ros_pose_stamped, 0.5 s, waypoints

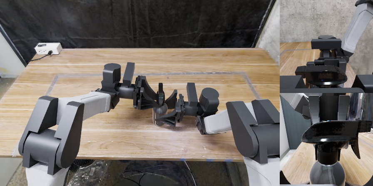R 455 -44 58, 7 100 0, 100 -7 1, 56. L 457 -38 128, -11 -99 -4, -99 11 0, 28. Camera 34 19 634, 68 2 -73, 1 -100 -2
right_pose: {position: {x: 0.4546, y: -0.0435, z: 0.0578}, orientation: {x: -0.516, y: -0.483, z: -0.521, w: 0.479}}
right_gripper: {position: 0.0560}
left_pose: {position: {x: 0.4575, y: -0.0381, z: 0.1280}, orientation: {x: 0.482, y: -0.538, z: 0.460, w: 0.517}}
left_gripper: {position: 0.0281}

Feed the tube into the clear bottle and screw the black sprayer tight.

right_pose: {position: {x: 0.4528, y: -0.0433, z: 0.0579}, orientation: {x: -0.512, y: -0.486, z: -0.519, w: 0.481}}
right_gripper: {position: 0.0156}
left_pose: {position: {x: 0.4539, y: -0.0397, z: 0.1290}, orientation: {x: 0.472, y: -0.543, z: 0.455, w: 0.524}}
left_gripper: {position: 0.0000}
